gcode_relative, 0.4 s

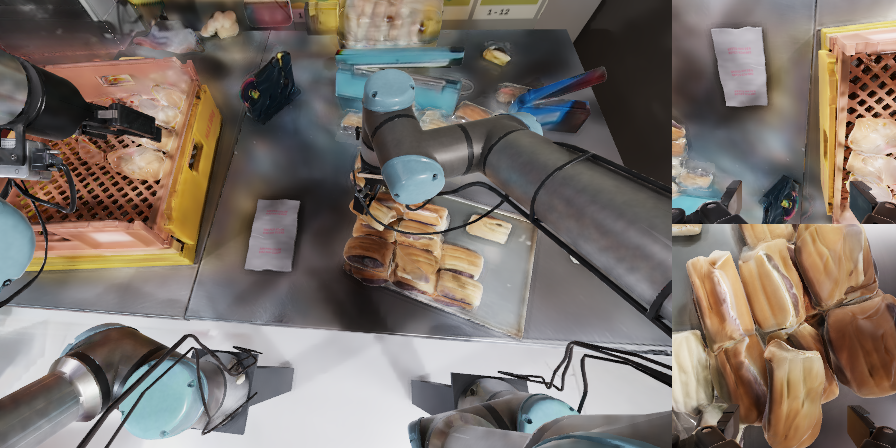R 438 -33 148, -1 0 -100, -85 52 1, 87. L 374 368 418, 47 0 -88, 0 100 0, 87. Camera 72 -3 757, 43 8 -90, 9 -99 -5

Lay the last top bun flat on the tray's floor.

T1 G91 G1 X-0.6 Y0.2 Z-2.1 A0.0 B0.0 C-0.3 S87.5
